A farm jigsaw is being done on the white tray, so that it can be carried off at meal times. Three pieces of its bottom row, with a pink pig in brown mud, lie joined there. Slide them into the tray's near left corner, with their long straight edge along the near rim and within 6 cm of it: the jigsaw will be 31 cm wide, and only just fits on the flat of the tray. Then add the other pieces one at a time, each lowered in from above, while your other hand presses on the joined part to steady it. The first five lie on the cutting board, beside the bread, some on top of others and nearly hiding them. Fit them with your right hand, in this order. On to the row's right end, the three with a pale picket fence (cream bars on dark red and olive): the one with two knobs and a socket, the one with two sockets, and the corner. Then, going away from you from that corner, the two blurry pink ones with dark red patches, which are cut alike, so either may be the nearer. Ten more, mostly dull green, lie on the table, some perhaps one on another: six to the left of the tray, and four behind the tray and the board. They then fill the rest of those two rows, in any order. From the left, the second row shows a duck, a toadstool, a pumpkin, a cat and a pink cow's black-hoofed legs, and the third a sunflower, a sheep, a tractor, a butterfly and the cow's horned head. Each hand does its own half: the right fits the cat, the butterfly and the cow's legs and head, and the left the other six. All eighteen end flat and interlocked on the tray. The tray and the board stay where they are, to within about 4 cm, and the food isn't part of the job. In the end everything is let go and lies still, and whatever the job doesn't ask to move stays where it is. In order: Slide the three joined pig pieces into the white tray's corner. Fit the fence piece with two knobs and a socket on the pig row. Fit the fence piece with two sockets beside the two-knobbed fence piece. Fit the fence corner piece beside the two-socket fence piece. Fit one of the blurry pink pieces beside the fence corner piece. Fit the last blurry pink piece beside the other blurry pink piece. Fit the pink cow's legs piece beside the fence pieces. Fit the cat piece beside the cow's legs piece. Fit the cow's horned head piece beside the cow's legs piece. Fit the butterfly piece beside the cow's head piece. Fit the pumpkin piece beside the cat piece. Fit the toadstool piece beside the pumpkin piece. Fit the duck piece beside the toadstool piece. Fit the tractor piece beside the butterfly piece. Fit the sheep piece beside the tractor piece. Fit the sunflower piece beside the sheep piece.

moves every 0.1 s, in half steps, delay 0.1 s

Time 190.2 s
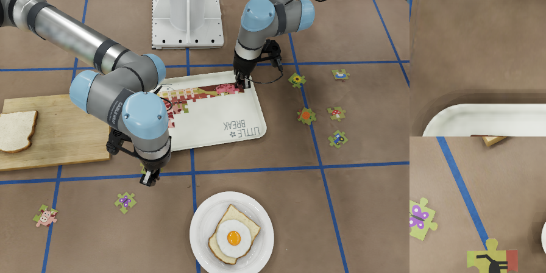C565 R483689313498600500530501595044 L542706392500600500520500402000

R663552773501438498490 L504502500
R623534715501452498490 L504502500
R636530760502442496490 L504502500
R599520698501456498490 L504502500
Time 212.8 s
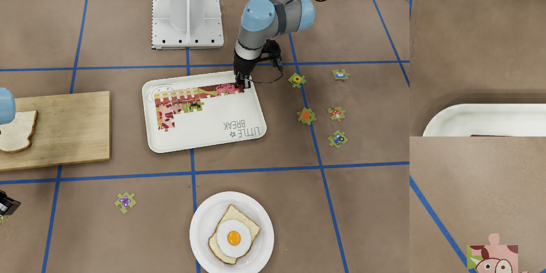C565 R398672284500600501417499555044 L542706392500600500520500402000

R499496497498530499490 L504502500
R499496497498514499490 L504502500
R499496497500506500490 L504502500
R501496498 L504502500
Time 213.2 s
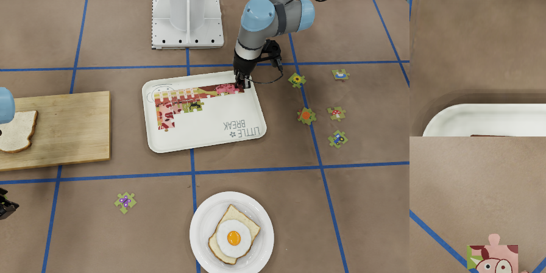C565 R398672284500600501428500569044 L542706392500600500520500402000

R501496498 L504502500
R501496498 L504502500
R503496497 L504502500
R503496497 L504502500
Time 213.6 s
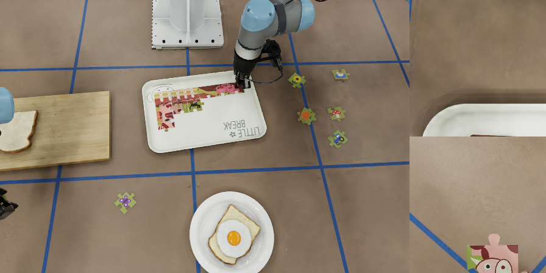C565 R398671284500600501429499570044 L542706392500600500520500402000

L504502500
L504502500
L504502500
L504502500
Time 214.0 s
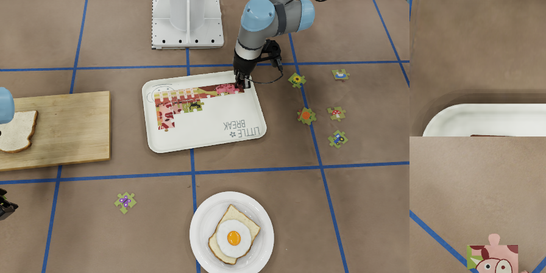C565 R398671284500600501428499570044 L542706392500600500520500402000

L504502500
R507504503 L504502500
R528512510499504502490 L504502500
R563524521498510504490 L504502500
R606540537500514504490 L504502500
R650554556499520506490 L504502500
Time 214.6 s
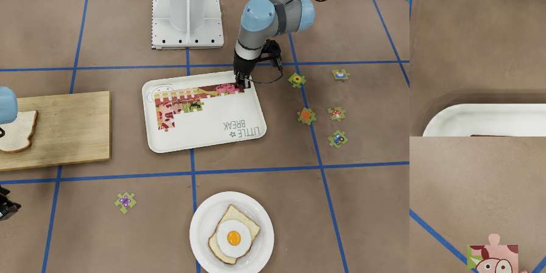C565 R401672284499600501430499571044 L542706392500600500520500402000

R691566578499526506490 L504502500
R724576602499530506490 L504502500
R681560585500524504490 L504502500
R701564605498528504490 L504502500
